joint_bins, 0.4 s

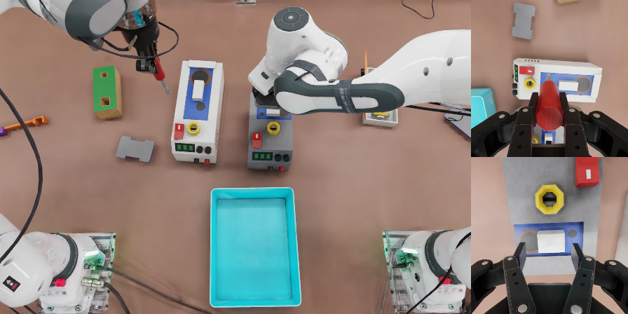R joints 25 21 22 -109 -9 128 -122, 427 -82 168, -1 -1 -100, 9 100 -1, 57. L joints -37 -9 2 -114 3 106 -126, 426 226 381, 4 3 -100, 100 -1 4, 27. Camera -38 27 1054, 32 1 -95, -1 -100 -1

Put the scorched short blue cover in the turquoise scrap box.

129 131 128 128 125 130 130 169 128 128 128 128 128 128 128 0
